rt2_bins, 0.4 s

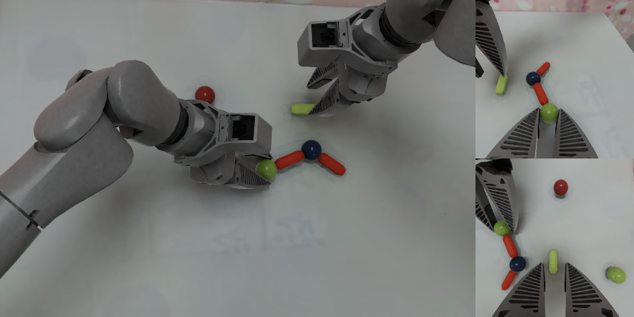R 560 -91 58, 1 16 -99, 100 -6 0, 39. L 453 4 26, -9 -58 -81, -99 15 0, 33. Camera 285 132 799, 23 -11 -97, -8 -99 9

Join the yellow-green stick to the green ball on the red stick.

0 128 131 107 128 128 128 174 128 128 128 128 128 128 255
